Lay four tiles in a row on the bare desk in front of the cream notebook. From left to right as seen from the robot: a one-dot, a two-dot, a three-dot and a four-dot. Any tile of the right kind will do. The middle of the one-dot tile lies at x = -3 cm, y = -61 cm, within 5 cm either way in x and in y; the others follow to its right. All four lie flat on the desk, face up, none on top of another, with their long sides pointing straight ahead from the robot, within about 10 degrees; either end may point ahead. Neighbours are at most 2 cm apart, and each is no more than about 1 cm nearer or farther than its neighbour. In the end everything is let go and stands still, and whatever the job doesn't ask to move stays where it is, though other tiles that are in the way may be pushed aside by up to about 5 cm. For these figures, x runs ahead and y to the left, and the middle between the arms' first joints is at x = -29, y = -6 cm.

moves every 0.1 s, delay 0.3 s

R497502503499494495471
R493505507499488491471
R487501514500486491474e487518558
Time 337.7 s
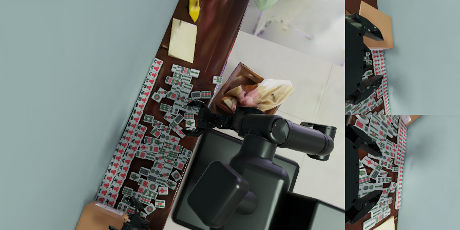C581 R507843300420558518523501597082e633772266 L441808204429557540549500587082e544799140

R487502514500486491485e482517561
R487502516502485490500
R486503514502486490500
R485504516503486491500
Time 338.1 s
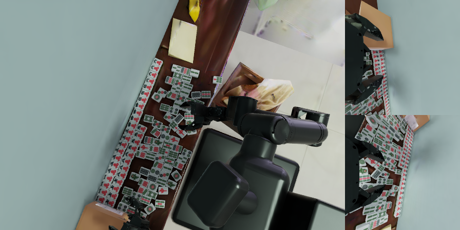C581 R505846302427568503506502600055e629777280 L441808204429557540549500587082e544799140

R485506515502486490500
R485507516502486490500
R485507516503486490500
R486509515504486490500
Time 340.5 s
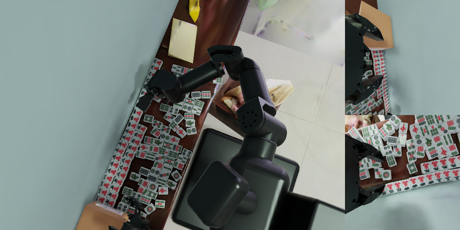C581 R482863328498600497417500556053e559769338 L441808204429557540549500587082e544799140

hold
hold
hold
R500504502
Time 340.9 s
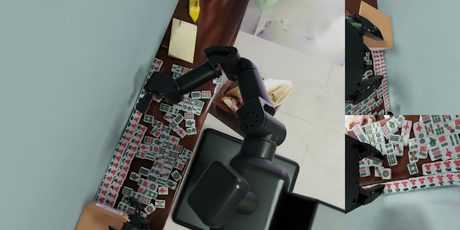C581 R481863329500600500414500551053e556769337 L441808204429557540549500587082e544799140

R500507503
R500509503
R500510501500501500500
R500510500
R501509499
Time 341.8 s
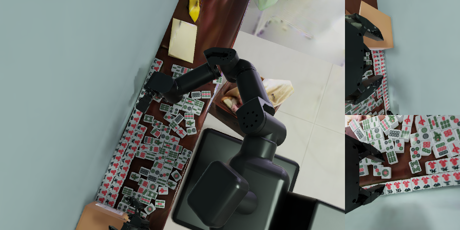C581 R481868331500600501414500552053e555771336 L441808204429557540549500587082e544799140

R500501499500500500485
R500501499500500500491
R500501499500500500491
R500501498500500500491
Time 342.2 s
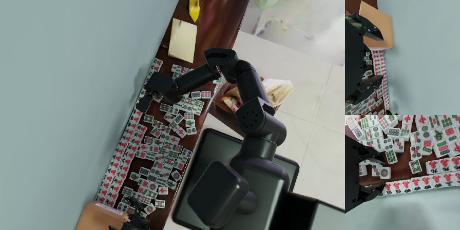C581 R481870331500600500414500552044e555771336 L441808204429557540549500587082e544799140

R500494499
R500488499
R499480500
R498474501
R498482501
R498492501
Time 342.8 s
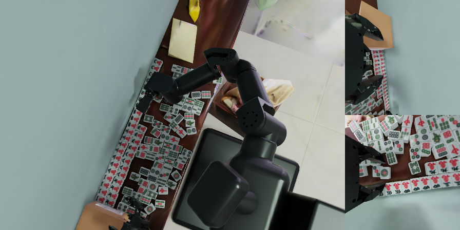C581 R482868330501600500414501552044e556771336 L441808204429557540549500587082e544799140

R500498501
R500499502
R500499502
hold
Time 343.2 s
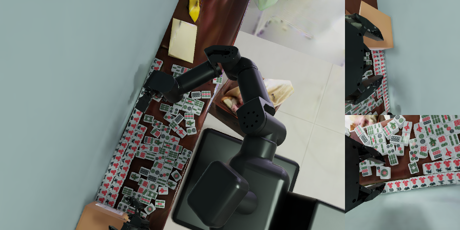C581 R481862330500600500414500552044e556768338 L441808204429557540549500587082e544799140

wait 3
R504491503
R509483506
R518486513500498500490
R526492516
R528497516500498500490
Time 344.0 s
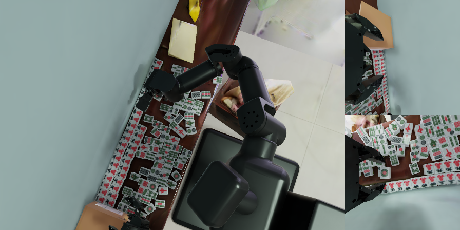C581 R483860331500600500414500552044e558767339 L441808204429557540549500587082e544799140

R527499515500497500490
R529500517
R530501518500498500490
R530501518500497500490
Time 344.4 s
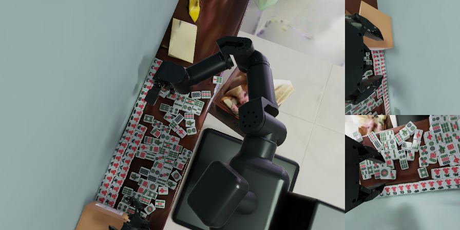C581 R492856338500600501413500549044e568760343 L441808204429557540549500587082e544799140

R531501518
R530501518500498499490
R530502518500497499490
R531502518
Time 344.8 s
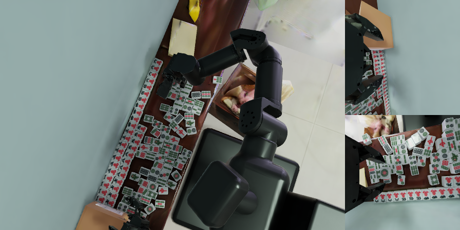C581 R504855346500600501411499546044e578753346 L441808204429557540549500587082e544799140

R531502519499498500490
R531502520
R533502521500498499490
R532502520
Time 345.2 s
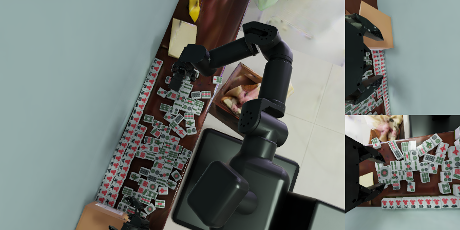C581 R515855354500600500410500543044e586744347 L441808204429557540549500587082e544799140

R532504519500498499490
R533506520
R533507519500498499490
R529512517
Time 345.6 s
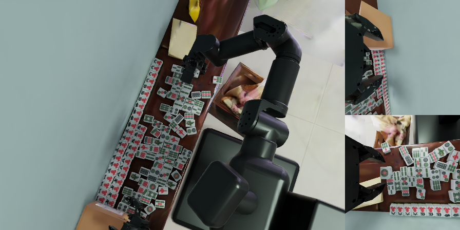C581 R527855362499600500408500540045e591735347 L441808204429557540549500587082e544799140

R525516514500499499490
R521517511
R516514507
R509514504
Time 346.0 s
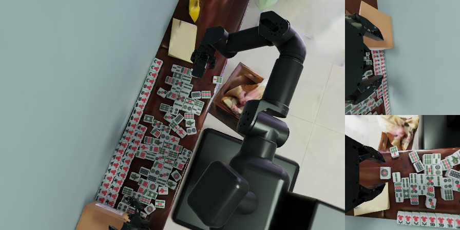C581 R538858369500600500407500537045e593731347 L441808204429557540549500587082e544799140

R504514501
R502512498
R502510499
R502510500
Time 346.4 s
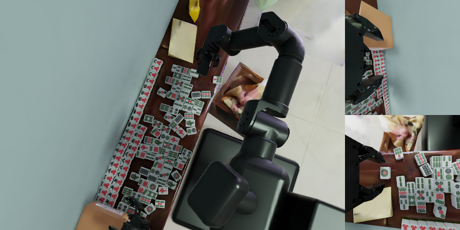C581 R543864372500600500407500537045e593733347 L441808204429557540549500587082e544799140

R501510499
R501508499
R501506499
R501505499
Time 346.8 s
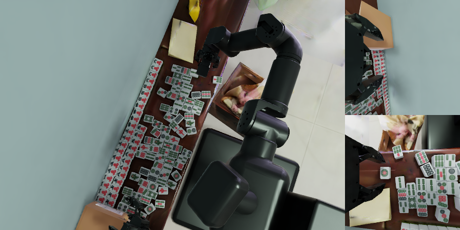C581 R543867372500600500407500537045e592736347 L441808204429557540549500587082e544799140

R501504498500499500514
R501503498500499500510
R501502498500500500507
R500502498
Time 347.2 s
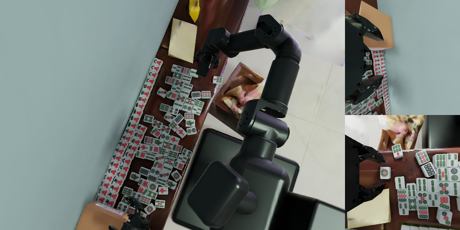C581 R543869372500600500407500537045e592738347 L441808204429557540549500587082e544799140

R500502498
R501501498
hold
hold
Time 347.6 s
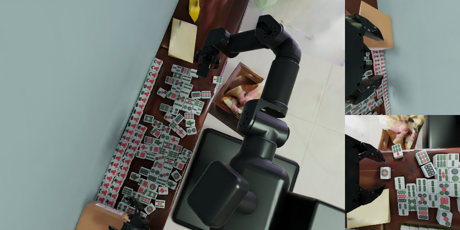C581 R543869372500600501407500536053e592738347 L441808204429557540549500587082e544799140

hold
hold
R500489500
R499477498
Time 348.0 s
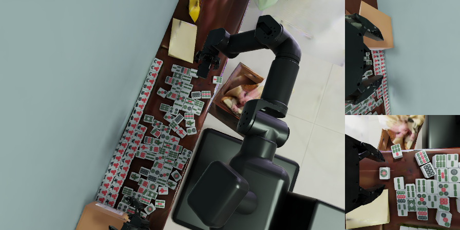C581 R543870371500600500407500536053e592738347 L441808204429557540549500587082e544799140

R495477486500497500505
R492482472499495500505
R492487467499495500500
R492492468500496500500
R491496464499495500500
